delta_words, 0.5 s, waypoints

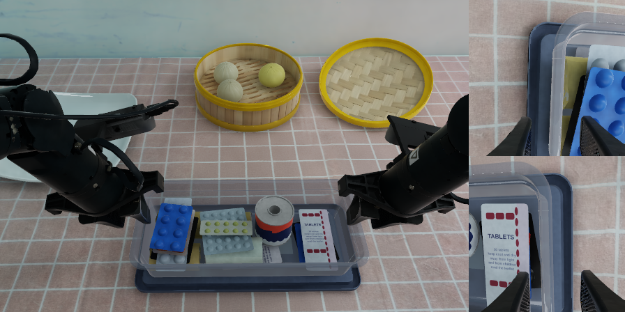R 180 443 307, -25 95 20, 97 25 0, 30. L -137 438 305, 25 94 22, 97 -26 3, 29. Camera 526, 0 73 69, 100 0 0

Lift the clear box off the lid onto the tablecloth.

R left 8 down 14 away 3 tipaway 0 close 30 L right 6 down 19 away 2 tipnear 1 cw 1 close 29
